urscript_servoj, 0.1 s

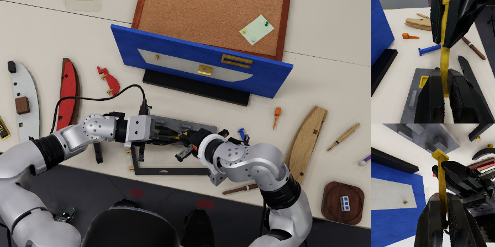R joints -54 -39 16 -20 -78 -85 29, 270 -12 140, 33 62 -71, -80 59 14, 7. L joints -53 59 -72 2 -55 -16 -35, 271 4 102, 13 -95 -27, -99 -12 -7, 6. Camera 82 -54 940, 26 5 -96, 20 -98 0
servoj([-0.9361, -0.6815, 0.2860, -0.3572, -1.3636, -1.4765, 0.5104]) # right
rq_move(234) # right
servoj([-0.9170, 1.0226, -1.2545, 0.0295, -0.9591, -0.2867, -0.6039]) # left
rq_move(235) # left

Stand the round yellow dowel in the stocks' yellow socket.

servoj([-0.9355, -0.6828, 0.2846, -0.3575, -1.3661, -1.4786, 0.5101]) # right
rq_move(255) # right
servoj([-0.9158, 1.0194, -1.2536, 0.0437, -0.9596, -0.2919, -0.6125]) # left
rq_move(194) # left
